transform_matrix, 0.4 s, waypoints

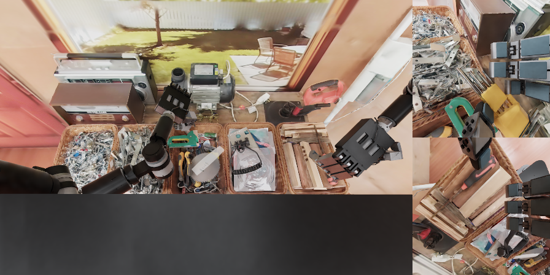R 289 -480 202, 38 -8 -92, 9 -99 12, 60, tips -113 -58 135, -121 -126 136, -96 -146 136, -73 -166 129. L 487 130 152, -16 44 -88, 91 41 4, 17, tips -110 68 130, -110 112 118, -67 108 120, -45 126 114. Base. Head 0 63. Camera 42 0 864, 45 -1 -89, 0 -100 1
right matrix: 0.921 0.085 0.381 0.289 0.122 -0.990 -0.075 -0.480 0.370 0.116 -0.922 0.202; gripper: 0.060; thumb: -0.113 -0.058 0.135; index: -0.121 -0.126 0.136; middle: -0.096 -0.146 0.136; ring: -0.073 -0.166 0.129
left matrix: -0.384 0.909 -0.161 0.487 0.796 0.415 0.440 0.130 0.467 0.041 -0.883 0.152; gripper: 0.017; thumb: -0.110 0.068 0.130; index: -0.110 0.112 0.118; middle: -0.067 0.108 0.120; ring: -0.045 0.126 0.114
base: 0.000 0.000 0.000
head: 0.000 1.100

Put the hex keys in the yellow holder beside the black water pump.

right thumb: -0.113 -0.059 0.135; middle: -0.097 -0.146 0.136; ring: -0.073 -0.165 0.129
left matrix: -0.421 0.878 -0.226 0.523 0.768 0.478 0.426 0.193 0.482 0.005 -0.876 0.142; gripper: 0.016; thumb: -0.110 0.067 0.130; middle: -0.067 0.107 0.120
